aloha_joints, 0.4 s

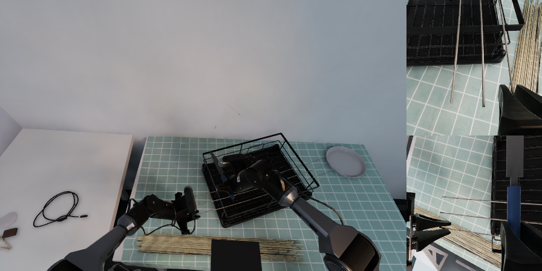R joints 44 97 -87 6 63 20, 292 -21 216, 22 30 -93, 36 -91 -21, 15. L joints -19 73 -36 -54 41 89, 217 95 134, 19 -64 -74, -95 -30 1, 11. Camera -50 53 925, 63 4 -77, 6 -100 0
[-0.327, 1.271, -0.636, -0.951, 0.716, 1.560, 0.11, 0.759, 1.688, -1.521, 0.100, 1.107, 0.342, 0.15]

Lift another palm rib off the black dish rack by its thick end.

[-0.328, 1.278, -0.636, -0.963, 0.715, 1.561, 0.00, 0.759, 1.688, -1.521, 0.100, 1.107, 0.342, 0.00]
